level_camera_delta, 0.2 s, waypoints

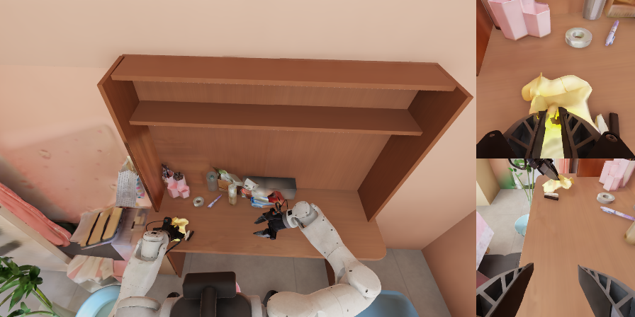R 96 1064 545, -78 62 6, 8 0 100, 49. L -300 1128 580, 14 71 69, 98 1 -20, 11. Camera 1170, 0 73 68, 100 -1 0

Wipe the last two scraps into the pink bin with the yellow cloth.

R500500500500500500501 L507503495499501500489
